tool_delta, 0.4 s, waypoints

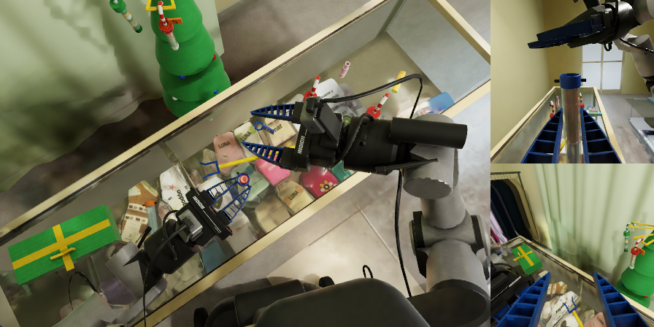R 16 592 218, -94 25 24, 26 6 96, 57. L -6 693 136, 76 -17 62, 63 0 -77, 22. Camera 910, 0 97 25, 100 0 0

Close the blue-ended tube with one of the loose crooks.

R337676472456481519501 L500500500500500500478
